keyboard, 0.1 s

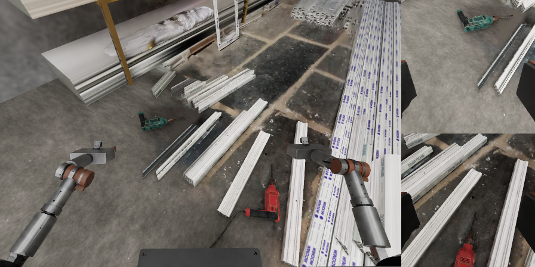R 463 757 518, 1 66 75, 100 -2 1, 72. L -451 767 500, 0 67 74, 100 0 0, 72. Base. Head 0 52. Camera 1244, 0 79 61, 100 0 0

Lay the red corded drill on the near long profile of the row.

B 5 0 0.4
